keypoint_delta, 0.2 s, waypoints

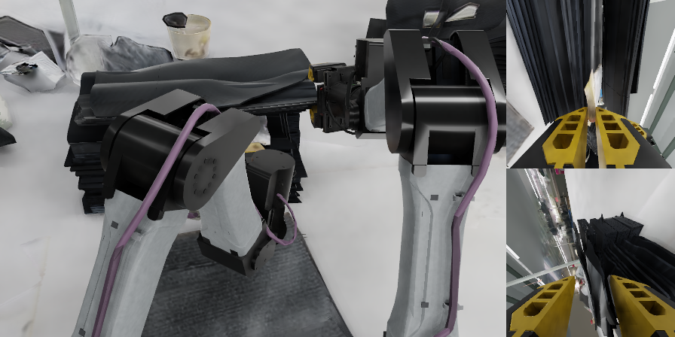R 110 533 830, -40 37 84, 6 92 -38, 46. L -11 596 710, -17 19 97, -2 -98 19, 8. Camera 742, 0 65 76, 100 -1 0

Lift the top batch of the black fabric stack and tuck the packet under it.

R503558477482511480479435519 L500500500500508498500492502
